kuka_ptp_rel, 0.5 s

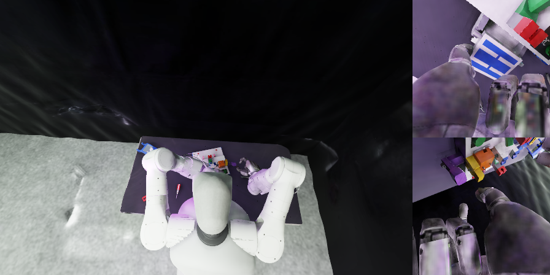R joints 128 -16 -88 114 27 -60 40, 461 -169 150, 37 60 -71, -86 51 -2, 25, tips -39 -78 198, -35 -109 196, -18 -75 99, 1 -78 91, 19 -87 80. L joints 117 -11 -53 101 -117 -9 1, 353 -26 80, 23 6 -97, 13 -99 -3, 71, tips -53 58 200, -54 143 200, -17 75 101, 3 76 93, 21 82 84. Camera -86 36 1324, 53 2 -85, 8 -100 2

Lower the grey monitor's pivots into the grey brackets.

R: GRIP(27.0)
L: PTP_REL {A1 -0.79, A2 0.50, A3 -0.30, A4 -0.42, A5 -0.19, A6 0.39, A7 -1.05}
L: GRIP(62.8)
